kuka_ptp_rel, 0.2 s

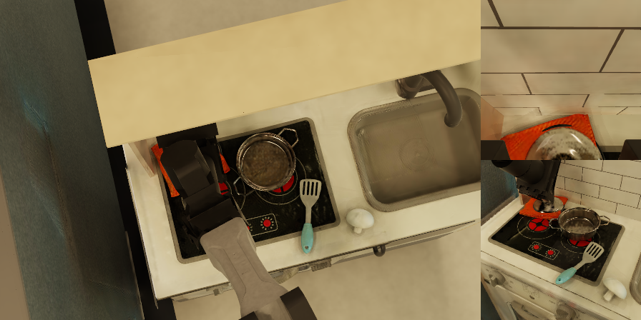R joints 15 113 67 2 11 10, 470 98 32, 73 -1 -68, -1 -100 1, 31. Camera 191 89 1438, 18 -4 -98, -24 -97 0

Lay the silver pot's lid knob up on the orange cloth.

PTP_REL {A1 0.12, A2 -0.25, A3 -0.09, A4 0.12, A5 0.17, A6 -0.03}
GRIP(31.6)
